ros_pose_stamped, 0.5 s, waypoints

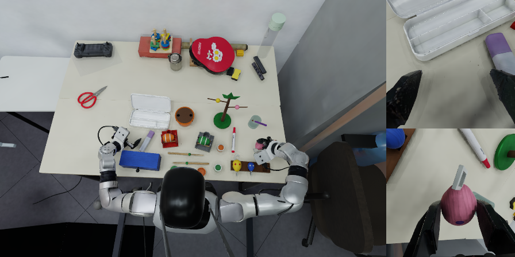R 279 -305 92, 38 30 -88, 68 55 48, 40. L 312 299 36, 71 -40 -58, -53 -84 -7, 83. Camera -5 -18 1004, 35 2 -94, 6 -100 0
right_pose: {position: {x: 0.2787, y: -0.3046, z: 0.0918}, orientation: {x: 0.416, y: 0.874, z: 0.223, w: 0.112}}
right_gripper: {position: 0.0396}
left_pose: {position: {x: 0.3118, y: 0.2986, z: 0.0356}, orientation: {x: 0.850, y: -0.263, z: 0.445, w: 0.097}}
left_gripper: {position: 0.0826}

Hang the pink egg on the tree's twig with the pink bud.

right_pose: {position: {x: 0.3335, y: -0.2820, z: 0.1140}, orientation: {x: 0.613, y: 0.693, z: 0.378, w: 0.041}}
right_gripper: {position: 0.0000}
left_pose: {position: {x: 0.3118, y: 0.2985, z: 0.0356}, orientation: {x: 0.850, y: -0.263, z: 0.445, w: 0.097}}
